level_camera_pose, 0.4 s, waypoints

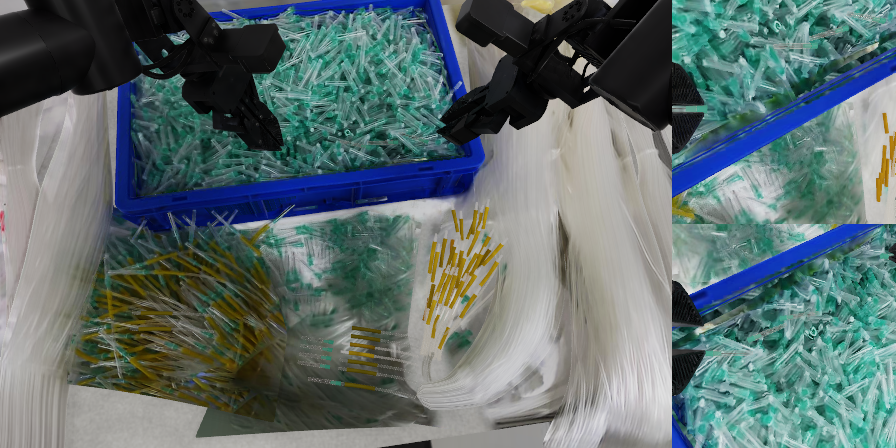R 167 612 384, -41 90 15, 36 0 93, 17. L -98 645 378, 41 90 -15, -33 0 -94, 5. Camera 803, 0 93 36, 100 0 0
R542653346459590515536500593017 L476661345541590485467500406005

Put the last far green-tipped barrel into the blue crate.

R542653346459590515535500594018 L475663347542590486468500405000
